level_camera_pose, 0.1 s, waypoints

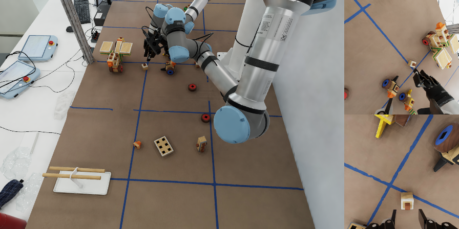R -160 923 1093, -33 93 -17, 45 0 -89, 45. L -55 724 927, -24 84 49, -61 -52 60, 65. Camera 1007, 0 82 58, 100 0 0
R460731523467593483545500411045 L486681482476584549439448560065

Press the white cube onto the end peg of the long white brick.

R460730523466593483545500411045 L486681482476584548438449560066
